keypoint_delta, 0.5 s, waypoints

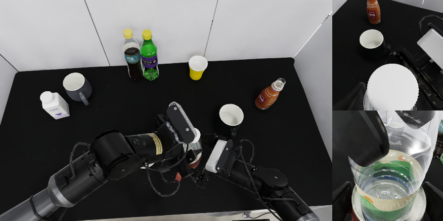R 59 569 150, -83 30 47, 50 1 87, 82. L 59 488 152, 66 68 32, 44 -1 -90, 55. Camera 757, 0 90 43, 100 0 0

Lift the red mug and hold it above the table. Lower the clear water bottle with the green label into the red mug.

R500500500520501535480500465 L499531498483498538519497465
